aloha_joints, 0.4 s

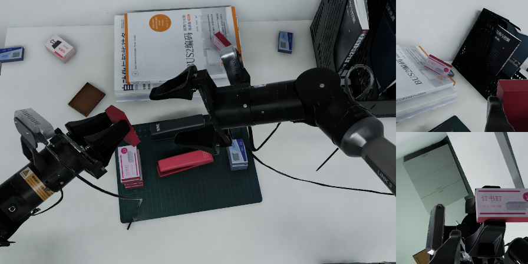R joints 25 88 -60 80 58 4, 260 20 277, 5 94 -34, -38 -30 -87, 94. L joints -9 62 -20 56 -47 -71, 259 112 262, 69 -72 -9, -60 -64 47, 36. Camera -3 -10 854, 38 -2 -93, -3 -100 0
[-0.157, 1.082, -0.354, 0.976, -0.826, -1.245, 0.36, 0.438, 1.539, -1.045, 1.391, 1.012, 0.075, 0.93]

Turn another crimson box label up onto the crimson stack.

[-0.151, 1.086, -0.372, 0.997, -0.857, -1.264, 0.30, 0.438, 1.539, -1.045, 1.391, 1.012, 0.075, 0.93]
